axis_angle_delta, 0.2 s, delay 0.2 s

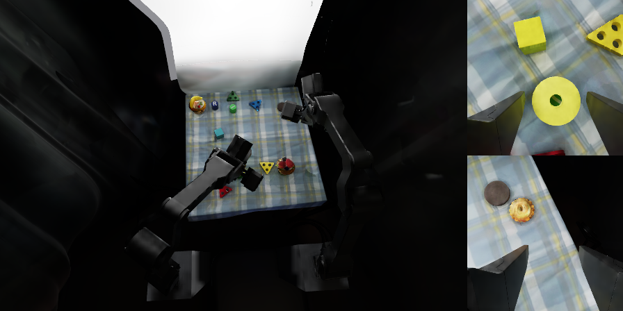R 483 -246 110, 37 -16 -91, -38 -92 0, 47. L 332 5 55, 33 -24 -91, -60 -80 0, 56. Camera 51 33 875, 38 -1 -93, -5 -100 -1

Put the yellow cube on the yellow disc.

right position: 0.0 -0.2 0.0; rotation: -0.03 -0.21 -0.98 0.2; gripper: 4.8
left position: 0.0 0.0 1.5; rotation: -0.01 -1.00 -0.01 0.3; gripper: 5.0
